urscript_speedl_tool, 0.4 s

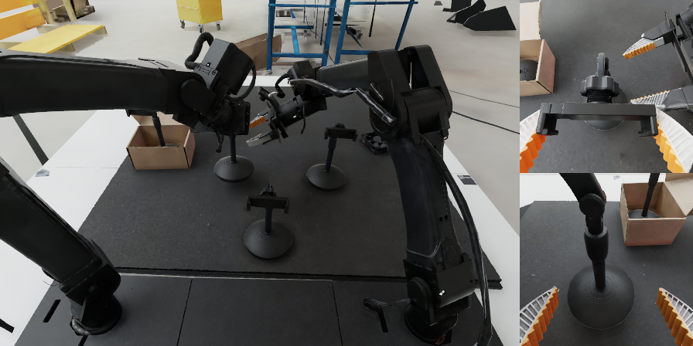R -21 401 635, -86 51 -2, -1 2 100, 83. L -79 321 554, 4 62 79, 100 3 -7, 73. Camera 561, 0 65 76, 100 0 0

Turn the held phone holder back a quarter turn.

speedl(in_tool([0.001, -0.001, 0.000, 0.00, 0.01, 0.00]), a=5) # right
rq_move(19) # right
speedl(in_tool([0.000, 0.001, 0.001, 0.01, -0.01, 0.00]), a=5) # left
rq_move(92) # left
